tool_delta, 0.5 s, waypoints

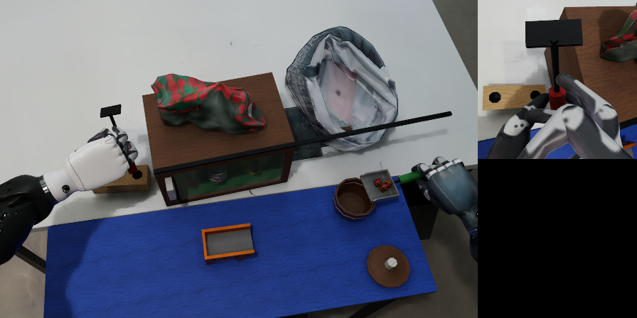R 380 864 416, -71 61 35, -38 -75 54, 15, tips -74 91 151, -80 131 160, -83 101 130, -110 121 131, -97 103 84. L -227 753 427, 22 79 57, 96 -26 -1, 16, tips 65 101 153, 69 141 158, 74 111 130, 101 133 132, 88 112 84. Camera 957, 0 89 46, 100 0 0

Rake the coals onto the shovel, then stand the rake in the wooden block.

R501497502500500500485i500500500m500500500 L495480552519515506484t500500500m500500500
